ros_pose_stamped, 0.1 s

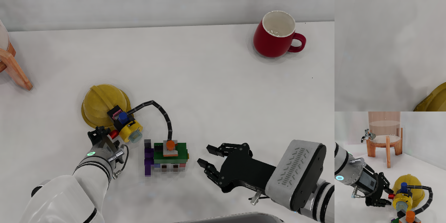R 296 -81 140, 57 64 -51, 75 -67 -1, 25. L 392 106 47, 62 -8 -78, 71 47 52, 27. Camera 98 21 775, 43 -5 -90, -12 -99 0
right_pose: {position: {x: 0.2965, y: -0.0810, z: 0.1399}, orientation: {x: -0.795, y: -0.353, z: -0.449, w: 0.206}}
right_gripper: {position: 0.0246}
left_pose: {position: {x: 0.3915, y: 0.1065, z: 0.0466}, orientation: {x: 0.496, y: 0.802, z: 0.140, w: 0.303}}
left_gripper: {position: 0.0267}

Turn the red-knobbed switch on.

right_pose: {position: {x: 0.2964, y: -0.0810, z: 0.1399}, orientation: {x: -0.794, y: -0.353, z: -0.449, w: 0.206}}
right_gripper: {position: 0.0243}
left_pose: {position: {x: 0.3938, y: 0.1056, z: 0.0500}, orientation: {x: 0.488, y: 0.827, z: 0.067, w: 0.272}}
left_gripper: {position: 0.0277}
